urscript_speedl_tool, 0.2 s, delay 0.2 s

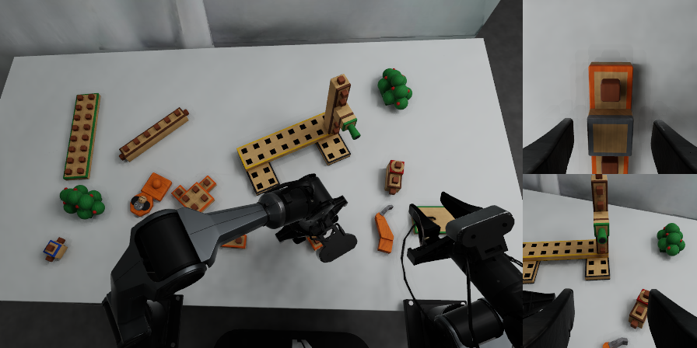R 234 610 177, -32 44 84, 94 4 34, 52. L 47 827 197, -1 100 -1, -87 -1 -49, 54. Camera 869, -7 93 37, 100 8 0

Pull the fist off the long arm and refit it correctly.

speedl(in_tool([0.000, 0.000, 0.000, 0.00, 0.00, 0.00]), a=5) # right
rq_move(121) # right
speedl(in_tool([0.000, 0.000, -0.002, 0.00, 0.00, 0.00]), a=5) # left
rq_move(119) # left
